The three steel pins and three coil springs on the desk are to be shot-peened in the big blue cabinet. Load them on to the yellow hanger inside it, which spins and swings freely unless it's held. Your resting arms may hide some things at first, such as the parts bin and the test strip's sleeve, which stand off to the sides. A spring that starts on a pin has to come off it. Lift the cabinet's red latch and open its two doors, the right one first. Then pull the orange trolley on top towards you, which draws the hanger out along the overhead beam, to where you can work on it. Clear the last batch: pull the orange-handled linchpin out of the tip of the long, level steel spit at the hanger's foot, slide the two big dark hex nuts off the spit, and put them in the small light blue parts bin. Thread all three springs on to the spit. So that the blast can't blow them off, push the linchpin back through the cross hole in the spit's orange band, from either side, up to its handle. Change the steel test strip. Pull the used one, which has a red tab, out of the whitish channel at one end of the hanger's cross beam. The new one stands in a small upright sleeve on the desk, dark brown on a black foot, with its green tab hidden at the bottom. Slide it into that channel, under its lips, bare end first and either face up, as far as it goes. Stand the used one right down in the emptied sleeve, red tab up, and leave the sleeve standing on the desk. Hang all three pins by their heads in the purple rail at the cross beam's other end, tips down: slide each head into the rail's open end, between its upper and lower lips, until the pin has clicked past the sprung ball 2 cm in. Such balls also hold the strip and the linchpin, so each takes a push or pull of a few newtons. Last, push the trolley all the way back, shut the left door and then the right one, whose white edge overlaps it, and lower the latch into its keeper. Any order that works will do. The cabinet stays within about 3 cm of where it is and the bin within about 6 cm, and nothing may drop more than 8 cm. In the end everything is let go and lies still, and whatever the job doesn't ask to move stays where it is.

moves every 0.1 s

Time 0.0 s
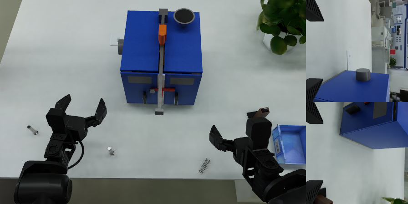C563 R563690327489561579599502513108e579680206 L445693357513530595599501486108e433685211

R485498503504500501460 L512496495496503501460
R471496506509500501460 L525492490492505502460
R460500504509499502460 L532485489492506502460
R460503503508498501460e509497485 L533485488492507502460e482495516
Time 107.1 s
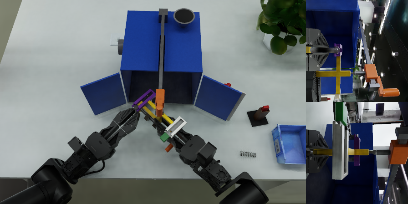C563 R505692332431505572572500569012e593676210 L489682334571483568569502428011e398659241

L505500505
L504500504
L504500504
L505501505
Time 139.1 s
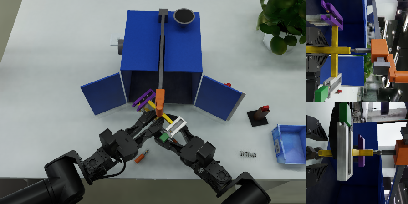C563 R507695330432514572573500568050e595675210 L508683332572506569569502428014e396655242

R510516492489501486500
R502516497490500488500
R499508501494500493500
R495503504497500497500
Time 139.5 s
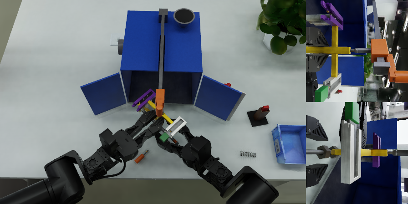C563 R508701329436532570573498568050e599672212 L508683332572506569569502428014e396655242

R494506506497500497500
R493506506498500497500
R494505506498500498500
R495506505
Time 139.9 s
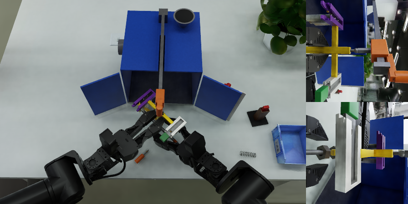C563 R506704331437537569573498568050e597673215 L508683332572506569569502428014e396655242

R496505505498500498500
R496506504498500498500
R495504504498500498500
R497504502
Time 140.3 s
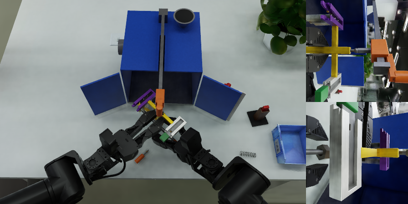C563 R505706332438540568573498568050e595673218 L508683332572506569569502428014e396655242

R498501501
R500501501
hold
hold
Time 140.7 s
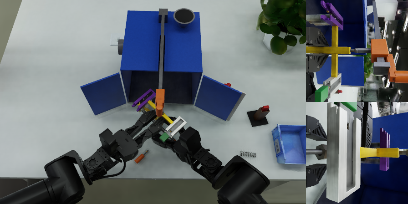C563 R505706333438541568573498568050e595673218 L508683332572506569569502428014e396655242

R500500500500500500460
R500500500500500500460
R500500500500500500460
R500500500500500500468
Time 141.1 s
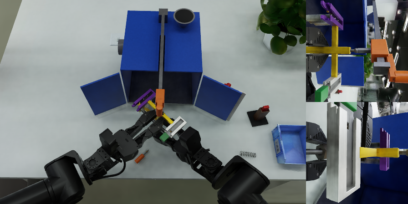C563 R505706333438541568573498568034e596673218 L508683332572506569569502428014e396655242

R500500500500500500468
R500500500500500500468
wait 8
R508500491
R517499482
R526500475
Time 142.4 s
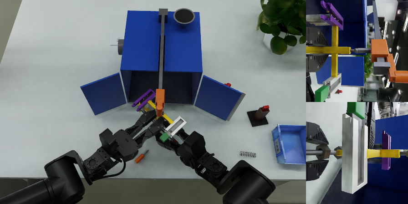C563 R509706328438541567573498568034e600672214 L508683332572506569569502428014e396655242

R529500472
R530500471
R530500470
R531498470
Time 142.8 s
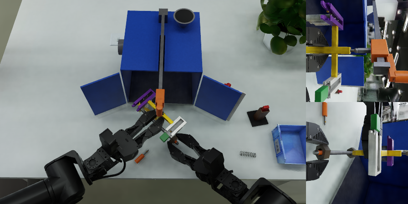C563 R520705316438540567573498568034e610665203 L508683332572506569569502428014e396655242

R532497471500500498490
R541490490500500488490
R548483508500501478490
R552472521502500478490e531461525
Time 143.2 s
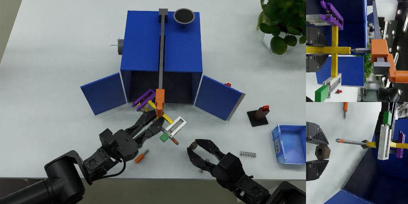C563 R537703313448554567572486568034e622652201 L508683332572506569569502428014e396655242

R550470523502500482490e528460524
R554475523502501484490
R553476520502500487490
R556481516501500488490
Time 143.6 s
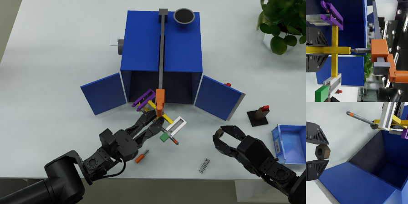C563 R558694320460563567568471568034e631637207 L508683332572506569569502428014e396655242

R559485514500501488490
R559489510500501489490
R560492507500500490490
R561498502500501490490
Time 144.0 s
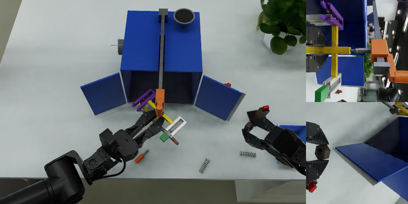C563 R581690323470568566562461568034e635627202 L508683332572506569569502428014e396655242

R562500499500502491490
R561503495500501492490
R562505494501502492490
R561508491500502492490
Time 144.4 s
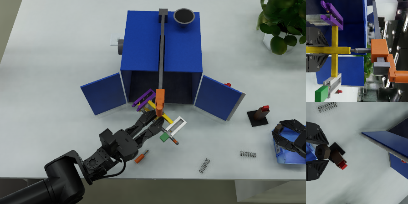C563 R605691320479571567558454567034e633629193 L508683332572506569569502428014e396655242

R560509490499501493490
R538505495500501496490
R515501498
R500498500
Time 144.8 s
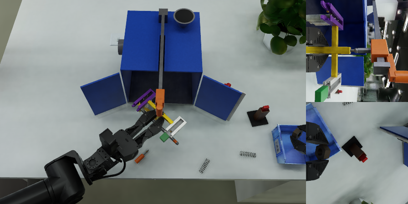C563 R617694318483573566556452567034e632629189 L508683332572506569569502428014e396655242

R500498501
R500498501
R500498501
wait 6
R500512501
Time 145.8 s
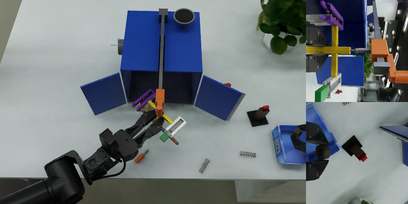C563 R617693319483572567556451567034e632629189 L508683332572506569569502428014e396655242

R501523502500500499490
R502522500
R500519500
R500517501
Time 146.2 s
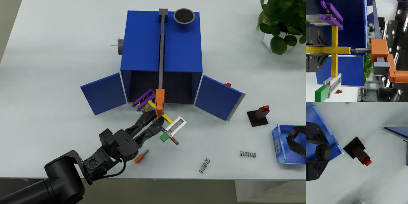C563 R617701319484572567555450567034e633629191 L508683332572506569569502428014e396655242

R501519500
R501512500
R501510500
R501509500
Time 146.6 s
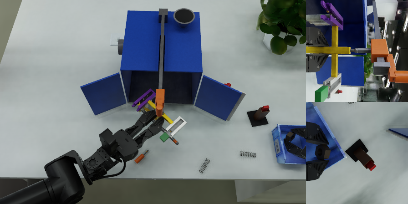C563 R618705320484572567555451567034e633629193 L508683332572506569569502428014e396655242

R501510500
R500509500
R500509500
R500509500
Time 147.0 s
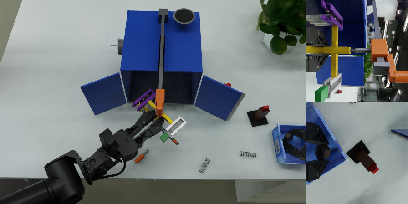C563 R617708320484572567555451567034e634629194 L508683332572506569569502428014e396655242

R501507499
R501504499
R501502500
R501502500499501500514
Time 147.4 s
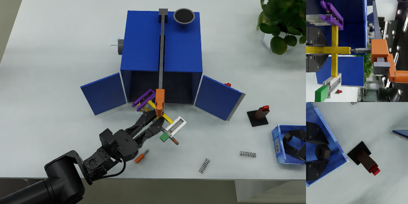C563 R618709320484573567556451567034e634629195 L508683332572506569569502428014e396655242

R501501500499501500507
R500501499500500500506
hold
hold
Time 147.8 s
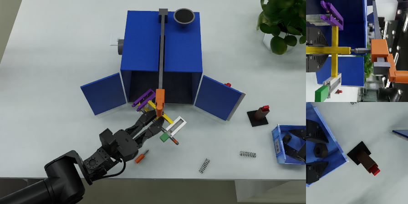C563 R617709320484573567555451567040e634629195 L508683332572506569569502428014e396655242

hold
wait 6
R501482499
R501463498
R500450500
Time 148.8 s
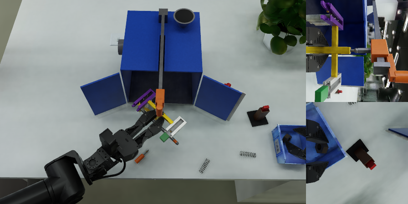C563 R618701319484574566556452567040e633629192 L508683332572506569569502428014e396655242

R500450499
R485468501502500504500
R468486503502500507500
R461498501501499509500
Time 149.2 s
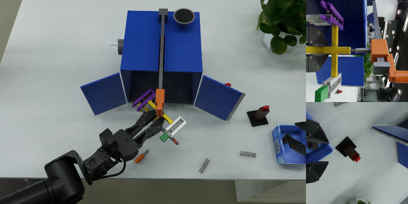C563 R611691319480571567559454566040e632630189 L508683332572506569569502428014e396655242

R459499501501498509511
R460499501501499509511
R459499501501499509508
R459500500501498509500
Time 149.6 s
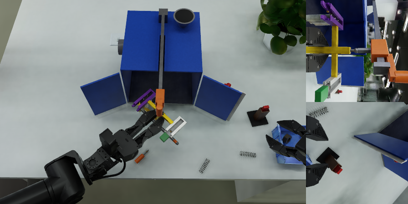C563 R596691320470567568564461566050e632632191 L508683332572506569569502428014e396655242

R460500499501498509500
R459500499501499509500
R459500498501499509500
R459501497501498509500
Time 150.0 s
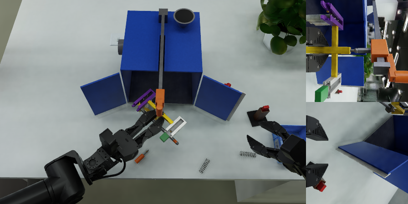C563 R581692320462561569568468566050e631636193 L508683332572506569569502428014e396655242

R460502498501498509500
R459503497501498509500
R459502496501499509500
R459502495500499510500
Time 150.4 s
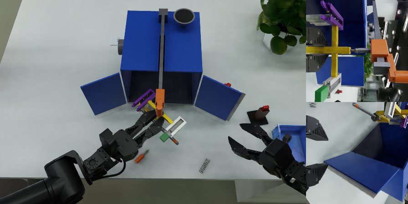C563 R566693319454555570571475566050e629640195 L508683332572506569569502428014e396655242

R459503494501498510500
R461504495501498509500
R462506494500499509500
R462505494501499509500
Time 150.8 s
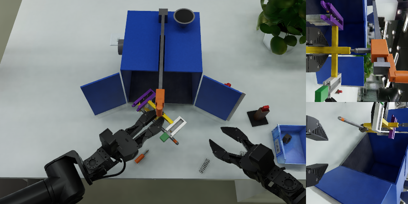C563 R551695317447548570573484567050e625648195 L508683332572506569569502428014e396655242

R461506493501499509500
R462507493501499509500
R462506493501499509500
R465507493500499509500
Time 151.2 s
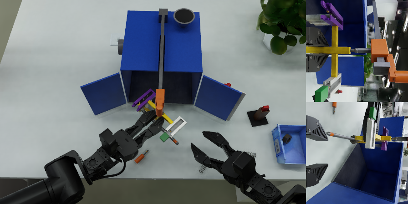C563 R536698315441540570573491567050e618656195 L508683332572506569569502428014e396655242

R469506494500499508500
R476504495500500505500
R481503499500500504500
R483502503501499503500
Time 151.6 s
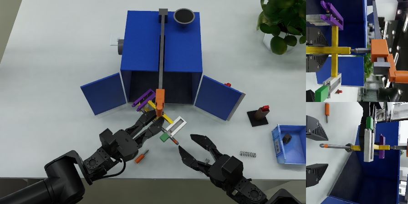C563 R527699314438535570574496567050e613662195 L508683332572506569569502428014e396655242

R486502504
R488501503500500502500
R491500503
R492501502
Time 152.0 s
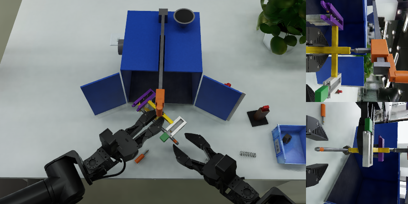C563 R523700315437533570574497567050e610665196 L508683332572506569569502428014e396655242

R492501503
R492501502500499501500
R492500502
R495500501
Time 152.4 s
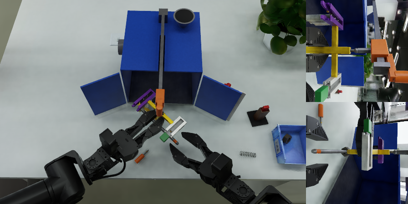C563 R521700316437533570574498568050e608666198 L508683332572506569569502428014e396655242

R498500500
hold
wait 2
R488501511
R478503521501500501500
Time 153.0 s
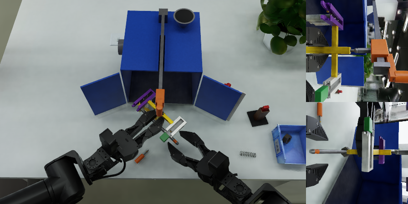C563 R518701319437533570574498568050e606668200 L508683332572506569569502428014e396655242

R477500521
R477501521
R475502524
R478501521
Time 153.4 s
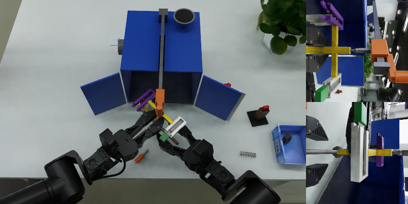C563 R509703328437532570574498567050e598673209 L508683332572506569569502428014e396655242

R480501519
R481502518
R482501516
R486500512
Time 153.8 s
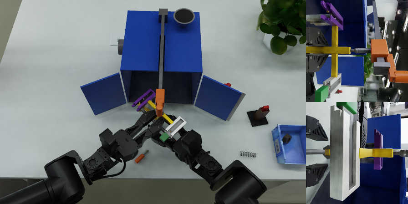C563 R503703335436532570574498568050e591676215 L508683332572506569569502428014e396655242

R489501510
R491501509
R492501507
R493500506
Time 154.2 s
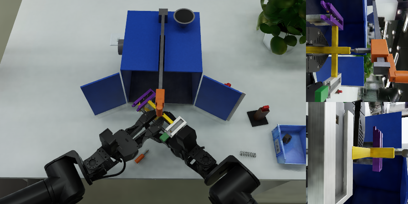C563 R500704338436532570574498568050e588676219 L508683332572506569569502428014e396655242

R493500505
R494500505
R494501505
R495501504
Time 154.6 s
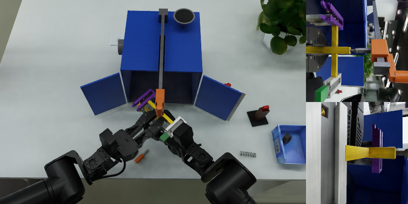C563 R498704340436532570574498567050e586677221 L508683332572506569569502428014e396655242

R497500502
hold
hold
hold
R499499500500499501460
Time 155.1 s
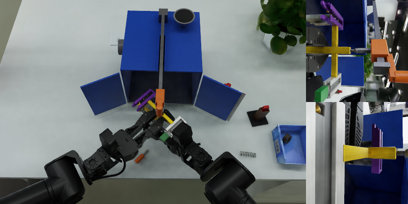C563 R497704340436532570573498568046e586677221 L508683332572506569569502428014e396655242

R499500500500499501460
R501500500500500500460
R501500500500501500466
R501500500500501500466
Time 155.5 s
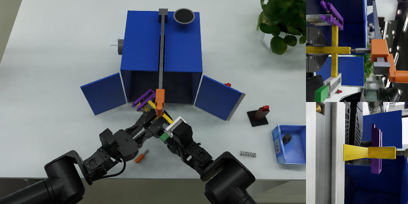C563 R497704340436531570573498568035e586677221 L508683332572506569569502428014e396655242

R500500500500500500466
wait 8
R508499492
R517499483
R525499476
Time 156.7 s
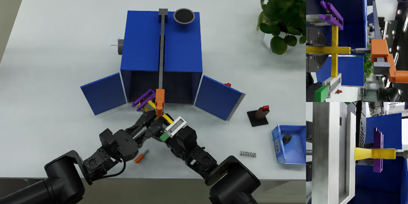C563 R501704336436531570573498568035e590676217 L508683332572506569569502428014e396655242

R527499473
R529500471
R529500471
R529500471
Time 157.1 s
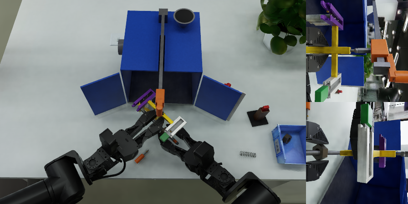C563 R512704324436531570573498568035e600672206 L508683332572506569569502428014e396655242

R528500471
R529500471
R529500471
R534495480497501493490
